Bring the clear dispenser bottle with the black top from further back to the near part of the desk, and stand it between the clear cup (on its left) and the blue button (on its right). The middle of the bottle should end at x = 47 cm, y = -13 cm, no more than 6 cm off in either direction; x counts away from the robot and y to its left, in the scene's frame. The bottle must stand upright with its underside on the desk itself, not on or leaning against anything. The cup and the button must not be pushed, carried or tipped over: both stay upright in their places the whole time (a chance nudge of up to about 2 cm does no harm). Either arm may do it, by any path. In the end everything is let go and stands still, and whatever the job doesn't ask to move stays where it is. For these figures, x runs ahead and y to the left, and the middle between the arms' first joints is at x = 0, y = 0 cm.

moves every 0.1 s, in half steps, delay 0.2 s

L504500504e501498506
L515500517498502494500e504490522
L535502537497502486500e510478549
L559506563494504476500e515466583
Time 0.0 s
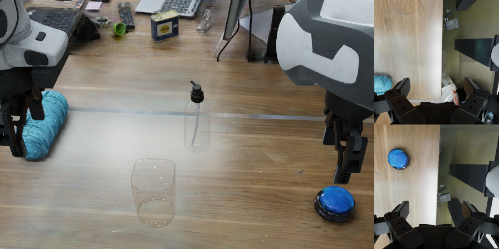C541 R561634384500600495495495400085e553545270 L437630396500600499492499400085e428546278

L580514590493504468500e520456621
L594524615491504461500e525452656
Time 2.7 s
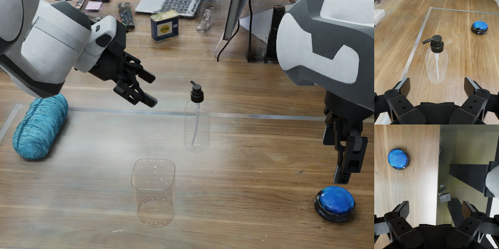C541 R561633384500600495495495400085e553545270 L485660467576565507510499400085e431554363

L500504502
hold
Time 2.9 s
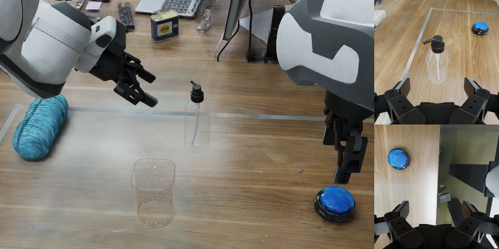C541 R561633384500600495495495400085e553545270 L485660467576565507510500401085e431554363

hold
hold
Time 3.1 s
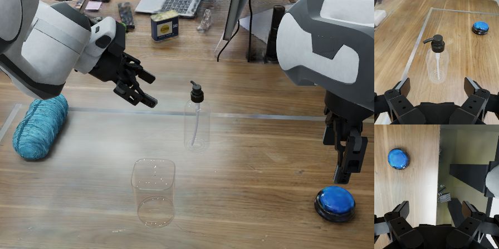C541 R561633384500600495495495400085e553545270 L485661467576565508510500401085e431554364

L525516506
L551532510
L547532510
L559542511
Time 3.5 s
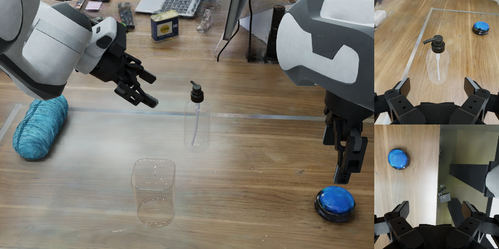C541 R561633384500600495495495400085e553545270 L487662467576564508511500401085e432555364

L563550513
L571556514
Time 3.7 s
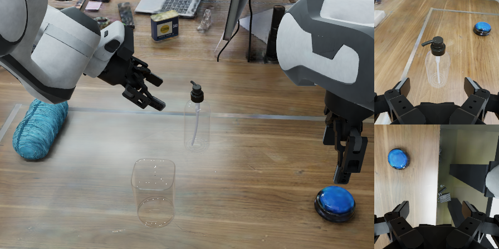C541 R561633384500600495495495400085e553545270 L491664467576564508510500401085e432556366

L575560514
L569556512
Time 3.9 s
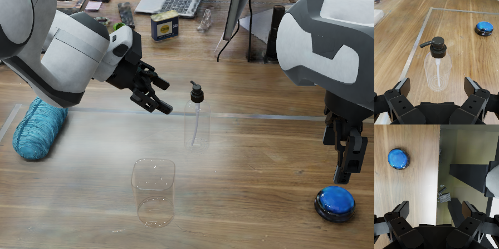C541 R561633384500600495495495400085e553545270 L495668468576564508510500401085e434558369

L559550511
L547540512
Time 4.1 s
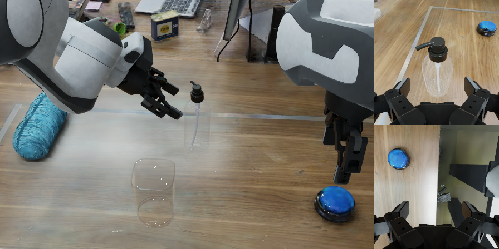C541 R561633384500600495495495400085e553545270 L501672468576564507510499401085e436561371

L537532511
L525520510
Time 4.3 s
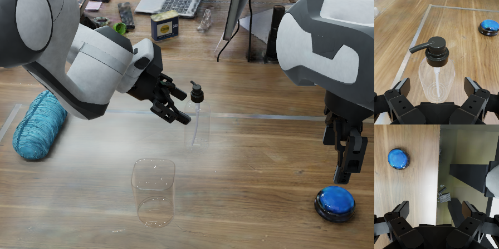C541 R561633384500600495495495400085e553545270 L505676468576564507510499401085e437563373

L523516508
L521514506
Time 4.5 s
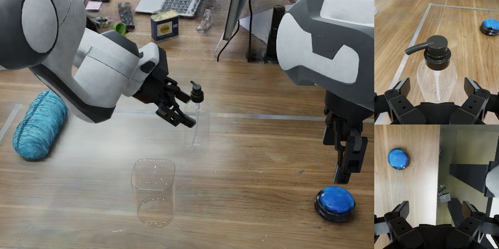C541 R561633384500600495495495400085e553545270 L507678469576564507510499401085e438565375

L522516504
L522516502
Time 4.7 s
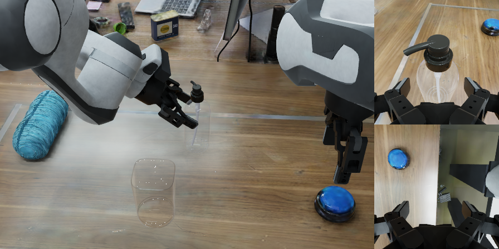C541 R561633384500600495495495400085e553545270 L508678469576564507510499401085e438565375

L522516502
L522516502
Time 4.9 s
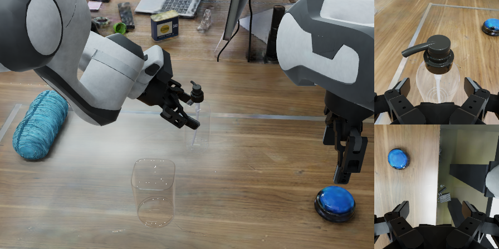C541 R561633384500600495495495400085e553545270 L509679469576564507510499401085e439566376

L518514502
L512510503
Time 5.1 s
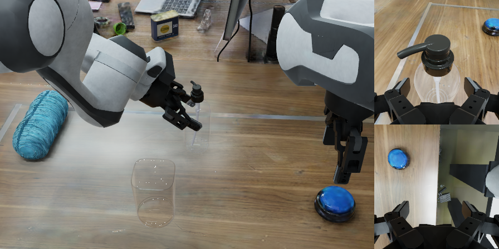C541 R561633384500600495495495400085e553545270 L510680469576564507510499401085e439567376

L508506503
L506504503
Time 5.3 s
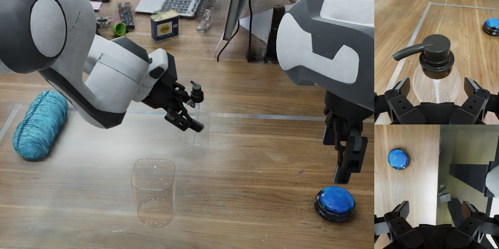C541 R561633384500600495495495400085e553545270 L511681469576564507510499401085e439567377

L506504503
L506504503
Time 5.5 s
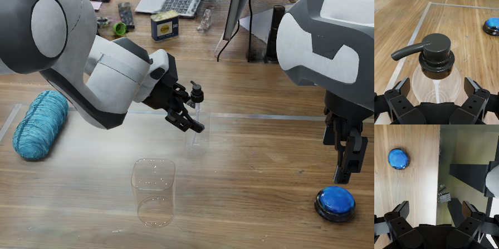C541 R561633384500600495495495400085e553545270 L511681469576564507510499401085e439567377

L504504502
hold
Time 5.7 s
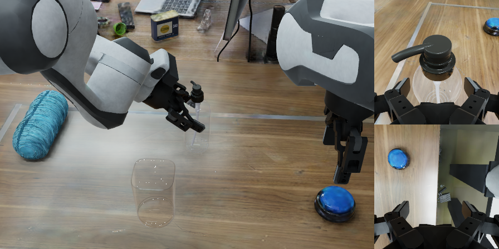C541 R561633384500600495495495400085e553545270 L512681469576564508510500401085e440568377

hold
hold
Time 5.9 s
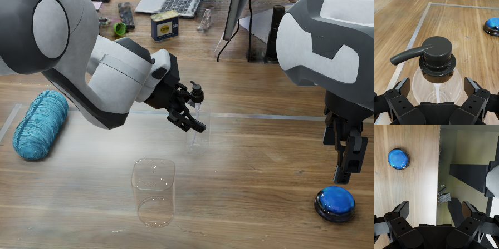C541 R561633384500600495495495400085e553545270 L512681469576564508510500401085e440568377

L498502500500500500460
L498502500500500500460
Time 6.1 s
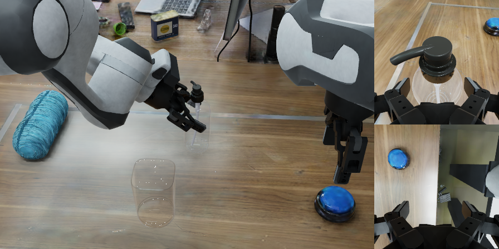C541 R561633384500600495495495400085e553545270 L512681469576564508510500401085e440568377

L500500500500500500460
L500500500500500500460
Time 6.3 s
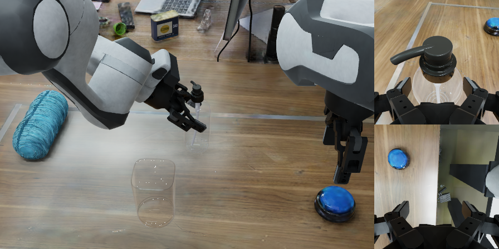C541 R561633384500600495495495400085e553545270 L512681469576564508510500401073e440568377

L500500500500502500460
L500500500500502500460
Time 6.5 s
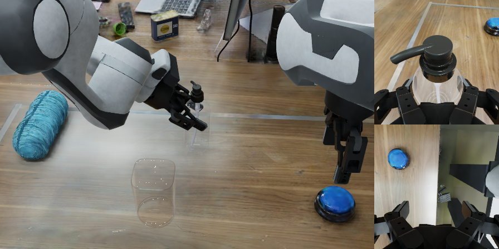C541 R561633384500600495495495400085e553545270 L512681469576564508511500401061e440568377

L500484498500502500460
L500470496500502500460
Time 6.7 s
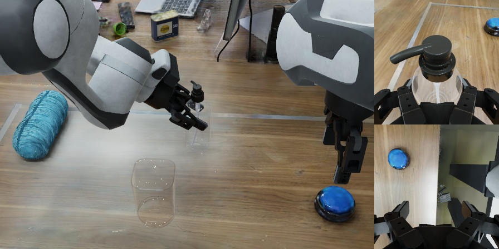C541 R561633384500600495495495400085e553545270 L512681469576564508510500401060e440568377

L505446488
L508426477
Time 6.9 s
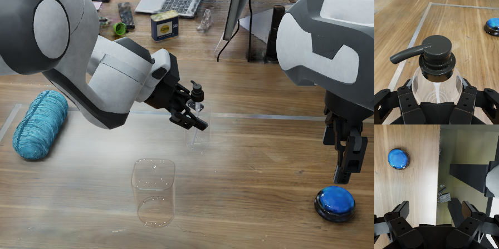C541 R561633384500600495495495400085e553545270 L512681470577564508510500401060e440568377

L506434475
L501450470
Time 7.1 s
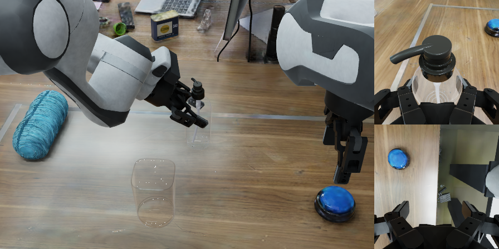C541 R561633384500600495495495400085e553545270 L513678471577564509510502401060e440566376

L495472468492500503490
L491486467492500503490
